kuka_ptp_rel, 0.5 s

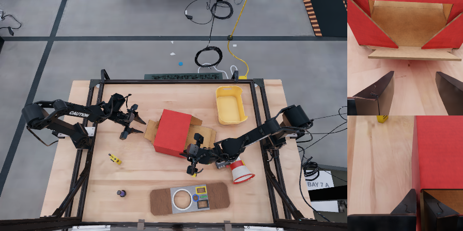R joints 18 100 49 10 25 21, -69 -26 88, 19 78 -59, 97 -23 0, 3. L joints 36 80 16 19 40 32, 71 172 55, -21 -81 -54, -97 24 1, 43. Camera -299 -2 1032, 41 2 -91, 0 -100 -2

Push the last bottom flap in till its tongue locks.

R: GRIP(0.0)
L: PTP_REL {A1 -7.57, A2 7.31, A3 3.95, A4 10.09, A5 -4.11, A6 -8.05}
L: GRIP(50.2)
